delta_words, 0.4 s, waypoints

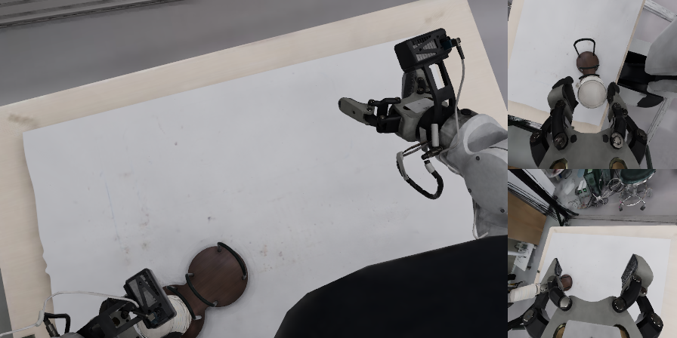R 167 862 291, -58 55 60, 82 38 43, 114. L -133 919 -26, 54 77 34, 56 -2 -83, 56. Camera 1151, 0 98 20, 100 0 0

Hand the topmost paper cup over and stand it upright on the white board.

R left 29 down 16 near 24 tipnear 10 ccw 2 tipleft 14 close 7 L right 10 up 22 away 33 tipnear 15 ccw 16 tipright 14 close 3
